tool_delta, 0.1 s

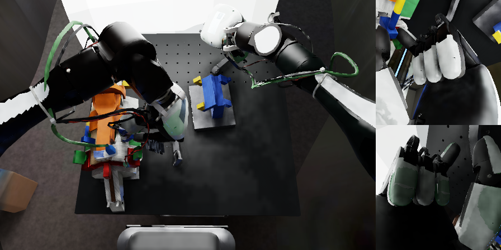R 96 654 484, -3 100 -3, 66 0 -76, 21, tips 40 95 68, 43 52 75, 23 76 1, 39 72 -12, 53 71 -25. L -129 572 219, -59 58 -56, 67 74 6, 11, tips 33 -91 74, 36 -58 79, 15 -76 10, 30 -76 -4, 44 -76 -15. Camera 700, -2 92 39, 100 3 0

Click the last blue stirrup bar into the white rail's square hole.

R500500500500500500506t500500500i500500500 L501499502500501500489i500501500
